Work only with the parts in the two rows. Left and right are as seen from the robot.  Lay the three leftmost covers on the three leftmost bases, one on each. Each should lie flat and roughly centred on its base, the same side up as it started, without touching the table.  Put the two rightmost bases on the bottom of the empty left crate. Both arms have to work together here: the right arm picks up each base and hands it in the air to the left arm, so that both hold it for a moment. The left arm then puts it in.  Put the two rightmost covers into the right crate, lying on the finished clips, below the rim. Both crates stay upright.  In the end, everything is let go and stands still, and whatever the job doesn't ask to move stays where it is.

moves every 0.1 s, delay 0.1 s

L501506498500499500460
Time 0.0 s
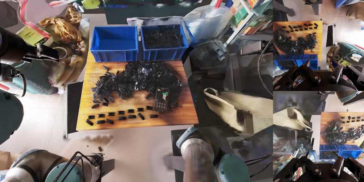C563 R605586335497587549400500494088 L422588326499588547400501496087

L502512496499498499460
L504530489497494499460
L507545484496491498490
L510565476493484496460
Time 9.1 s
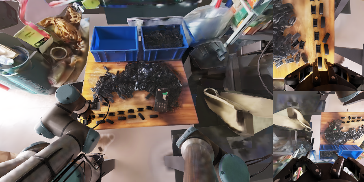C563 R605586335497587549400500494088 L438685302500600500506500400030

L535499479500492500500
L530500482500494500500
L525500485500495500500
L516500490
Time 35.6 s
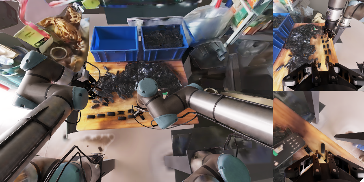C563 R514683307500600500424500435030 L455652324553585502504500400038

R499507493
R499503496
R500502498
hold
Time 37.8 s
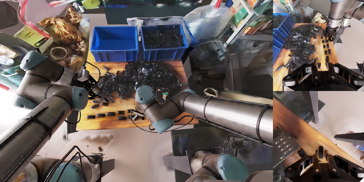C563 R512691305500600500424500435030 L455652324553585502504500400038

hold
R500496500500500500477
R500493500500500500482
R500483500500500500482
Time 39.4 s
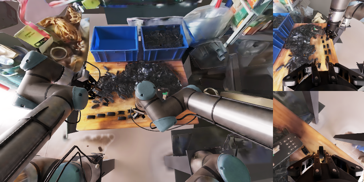C563 R512683305500600500424500434018 L455652324553585502504500400038

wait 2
R501495503
R502489507
R504475519
R507462530
R512456552
R516453571
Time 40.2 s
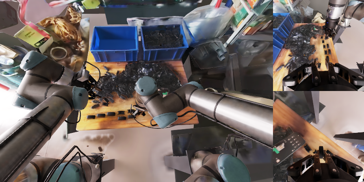C563 R513678309500600500424500434018 L455652324553585502504500400038

R519458587
R522464598
R524470605
R525474608
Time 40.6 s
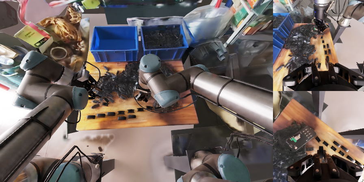C563 R516667328500600500424500434018 L455652324553585502504500400038

R525476610
R526477611
R526478611
R526478611
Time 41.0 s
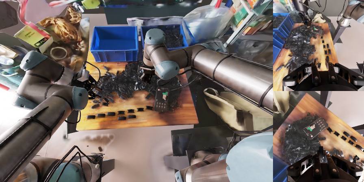C563 R521661355500600500424500434018 L455652324553585502504500400038

R526478611
R526479611
R526481611
R526484611
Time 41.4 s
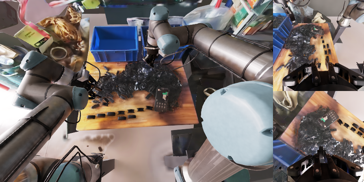C563 R527655382500600500424500434018 L455652324553585502504500400038

R526488612
R526492612
R525496607
R523500601
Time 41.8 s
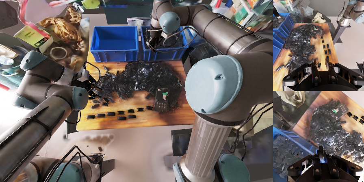C563 R532651409500600500424500434018 L455652324553585502504500400038

R520510585
R517518572
R513534550
R509546533
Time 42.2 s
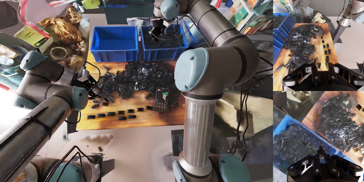C563 R536653431500600500424500434018 L455652324553585502504500400038

R506548519
R504546510
R502538505
R502531501
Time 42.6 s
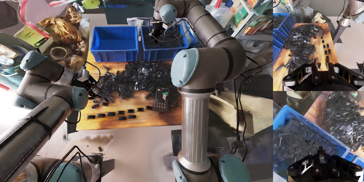C563 R538663437500600500424500434018 L455652324553585502504500400038

R502521500500500500514
R501514500500500500512
R501509499500500500512
R501506499500500500512
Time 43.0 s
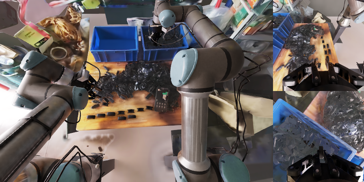C563 R538668437500600500424500435018 L455652324553585502504500400038

R501505499500500500512
R501503499
R501502500
hold
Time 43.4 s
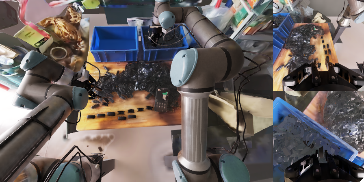C563 R538669437500600500424500435030 L455652324553585502504500400038

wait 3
R500494500
R500488500
R500475500
R500463500500498501500
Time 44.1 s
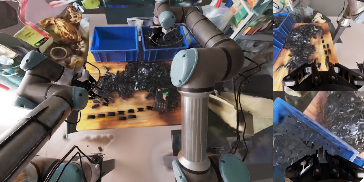C563 R538669437500600500424500434030 L455652324553585502504500400038

R499450496501496501500
R499443492501495502500
R497451474502493503500
R495460459502492503500
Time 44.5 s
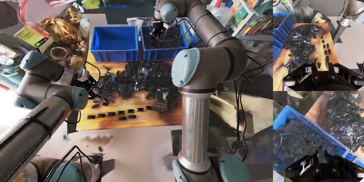C563 R538659436499600500426500433030 L455652324553585502504500400038

R493475434502490504500
R491487416503488504500
R489498401503485505500
R488505391503484506500
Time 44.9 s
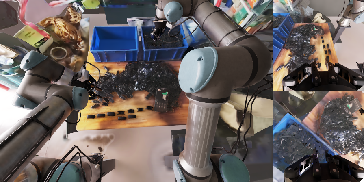C563 R537651423496600502432499427030 L455652324553585502504500400038

R488512387504482506500
R488517385504482506500
R488522385504481506500
R488525385504481507500
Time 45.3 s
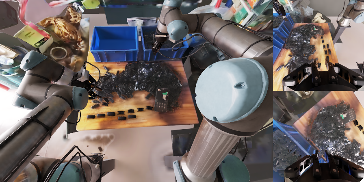C563 R535654397491600504443498418030 L455652324553585502504500400038

R488527385504481507500
R488528386504481507500
R488529386504482506500
R488529386504482506500
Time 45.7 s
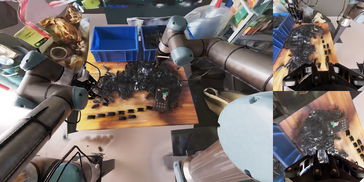C563 R533660370485599505456498410030 L455652324553585502504500400038

R488532388504483506500
R489536390503484506500
R490542401503486505500
R491547411503487504500
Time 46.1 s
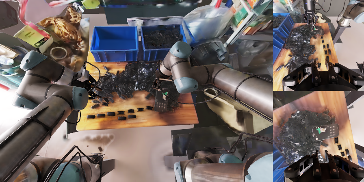C563 R530667343479598505470499405030 L455652324553585502504500400038

R493547428502490503500
R494545442502492503500
R496537458501494502500
R497528470501496502500
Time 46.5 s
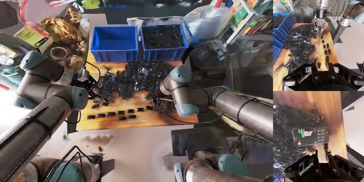C563 R529678325476597505479500402030 L455652324553585502504500400038

R498519481
R498511488
R499506494
R499503497
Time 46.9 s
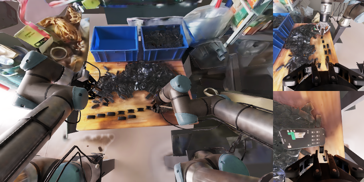C563 R528684319475597505481500402030 L455652324553585502504500400038

R499502498
R499501499
hold
hold
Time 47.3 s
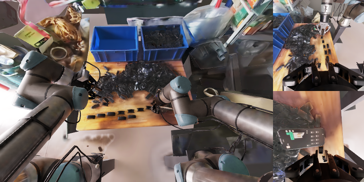C563 R528684319474597505481500402030 L455652324553585502504500400038

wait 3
R500506500
R501511499
R501516499
R501518499
R501517500
R501515500
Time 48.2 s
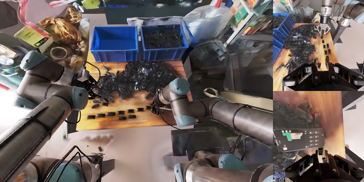C563 R528688318474597505481500402030 L455652324553585502504500400038

R501511500
R500507500
R500504500
R500502500
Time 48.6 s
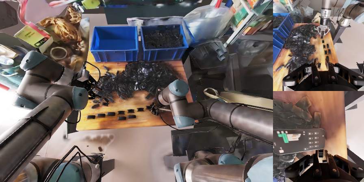C563 R528690318474597505481500402030 L455652324553585502504500400038

R500501500500500500470
R500501500500500500470
R500500500500500500470
hold
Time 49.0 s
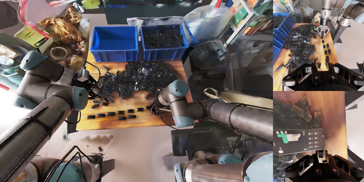C563 R528691318474597505481500402027 L455652324553585502504500400038

R500495500500500500477 L506500500
R500491500500499500482 L512501500
R499476501500497502482 L529502501
R497461502500495504482 L543503501
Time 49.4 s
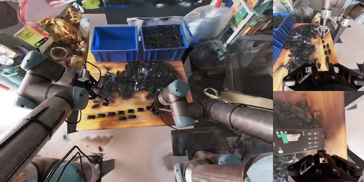C563 R528690318474597504482500402018 L456652324553585502504500400038

R484451507501491508490 L557504501
R471445511501489512490 L566504501
R456444516502486514490 L571505501
R445444519502485516490 L574505501
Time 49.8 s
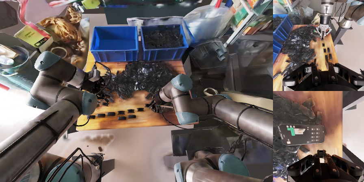C563 R525680319469595503488499401018 L468653325553585502504500400038

R444449519502486515490 L569505501
R446454518501488513490 L563505501
R457465515501491509490 L549504501
R467473511500494506490 L537503500
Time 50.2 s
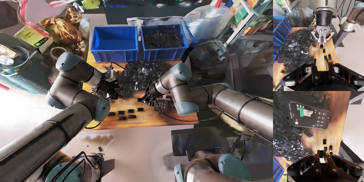C563 R512668323457590500499499400018 L485654326553585502504500400038

R479483508500496504490 L524502500
R487489505500498502490 L514501500
R493494503 L508500501
R497497502 L504500501
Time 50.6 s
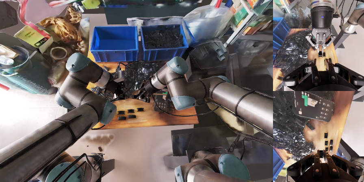C563 R506663325454589498503499400018 L492654325553585502504500400038

R499498501 L502500501
hold
hold
hold
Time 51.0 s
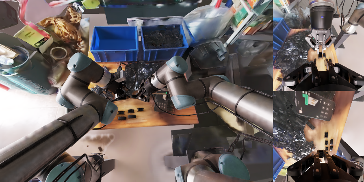C563 R505663326453588498503499400018 L493654326553585502504500400038

hold
L502507500
L506513500499501500500
L510520500
L513524499
L514524498
L513522498
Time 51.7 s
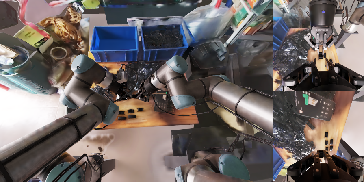C563 R505663326453588498504499400018 L495658326553585502503500400038

L509516498500500500462
L506511499500500500462
L503506499500500500462
L502504499
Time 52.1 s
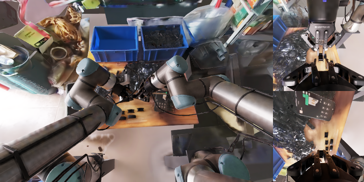C563 R505663326453588498504500400018 L497662326553585501503500400032

L501502499499500500473
L500502499499500500482
L500502499499500500482
L500501499500500500482
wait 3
R499499500500500500516
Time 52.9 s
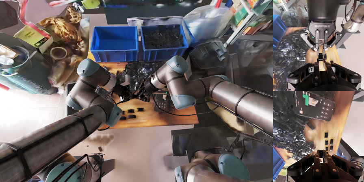C563 R505663326453588498503500400018 L497663326553585501503500400018

R499499500500500500516
R499499500500500500516
R499499500500500500516
R504495500500499500516
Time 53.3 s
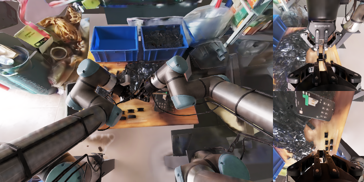C563 R505663326453588498503499400025 L497663326553585501503500400018

R509491500
R515493496 L495498501
R521497492500500498500 L490496502
R525512481501500494500 L488494515
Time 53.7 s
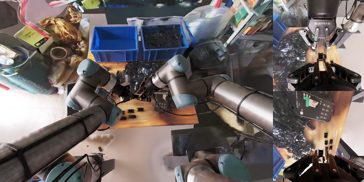C563 R507661325453588498504500400034 L497663326553585501503500400018

R528527471501500490500 L488491529
R524544470501500486500 L490488553
R519556472501499483500 L491486572
R510558479500499484500 L492484589
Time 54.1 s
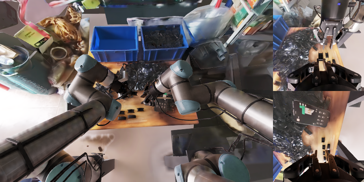C563 R513666320460591498504500400034 L495661332553585501503500400018

R503558486500499485500 L492483601
R499547492500499489500 L492482608
R497537496500500492500 L491482612
R498525498500500495500 L491482614
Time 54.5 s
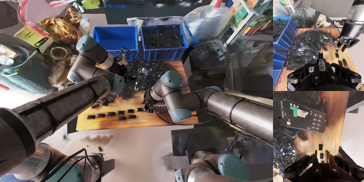C563 R514679316471596498505500400034 L493657355553585501503500400018

R499515498 L491482615
R500509499 L491484615
R500505499 L490485615
R500503499 L489489615
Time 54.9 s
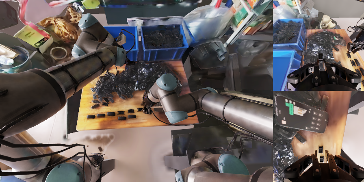C563 R514684316474597499505500400034 L491652382553585501503500400018

R500502499 L489491615
L488495615
L487498615
L488508607
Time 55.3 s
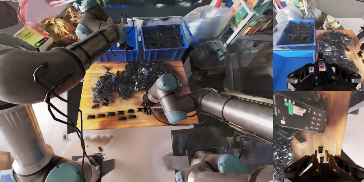C563 R514684316474597499505500400034 L488650410553585501503500400018

L488518599
L490537579
L491553562
L494568540
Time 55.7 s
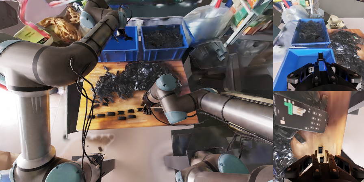C563 R514684316474597498505500400034 L486653434553585501503500400018

L495578525
L497579513
L498577507
L498566503
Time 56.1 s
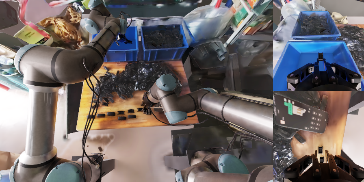C563 R514684316474597498505500400034 L485670442553585501503500400018

L498556501
L498543500
L499532500
L499522500499500500520
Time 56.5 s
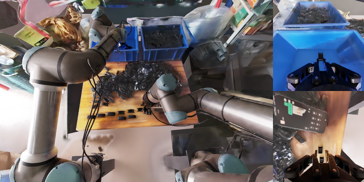C563 R514684316474597498505500400034 L485683442553585501503500400018

L499514500499500500520
L499508500499500500520
L499504500500500500520
L499502500500500500516
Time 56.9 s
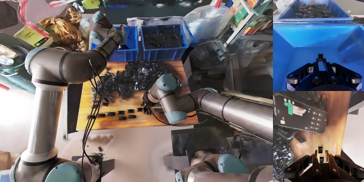C563 R514684316474597498505500400034 L485687442553585501503499400030

L499502500
hold
hold
hold
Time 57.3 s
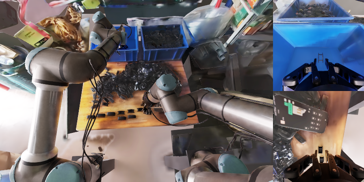C563 R514684316474597498505500400034 L485688442553585501503499400038

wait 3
R499504500 L500494500
R498508501 L500488500
R498512501 L500474500
R498516500 L500460500
R499516499 L500436501
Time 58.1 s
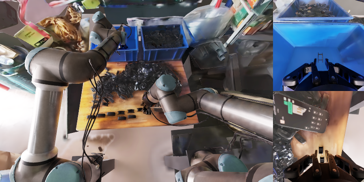C563 R513686316474597499505500400034 L484687442553585500503499400038

R499515499 L500418501
R500514498 L501409495
R500512498 L501404489
R500509498 L502417470
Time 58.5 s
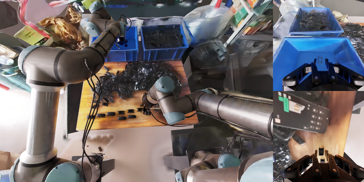C563 R513689316474597499505500400034 L484670442553585500503499400038

R500506499 L504430453
R500504499 L506452429
R500503499 L506471410
R500502499500499500466 L507484397
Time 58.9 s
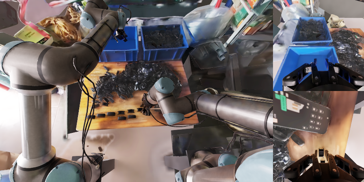C563 R513690316474597499505500400034 L485654432553585501503499400038

R500502499500499500466 L507493388
R500501499500499500466 L507498384
L507500382
R500495499500500500473 L507502381
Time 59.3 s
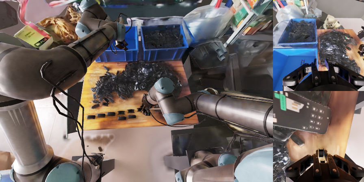C563 R513691316474597499505500400023 L487651406553585501503499400038

R500491499500500501482 L507503381
R499473500500500504482 L507503381
R497457502500501508482 L506504381
R490441513500501513490 L506504382
